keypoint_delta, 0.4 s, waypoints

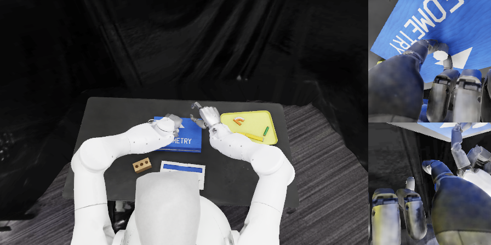R 43 1002 539, -61 61 50, -18 51 -84, 29, tips -45 -77 198, -43 -113 198, -22 -77 99, -3 -78 93, 16 -85 82. L -38 1069 458, 0 100 -1, 5 1 100, 20, tips -46 78 196, -47 106 195, -28 75 100, -8 77 94, 9 86 86. Camera 1154, 0 90 43, 100 0 0

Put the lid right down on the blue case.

R500500500501498504500502496t500499500m500500500 L500509500499499492501500509t500500500r500500500l500500500
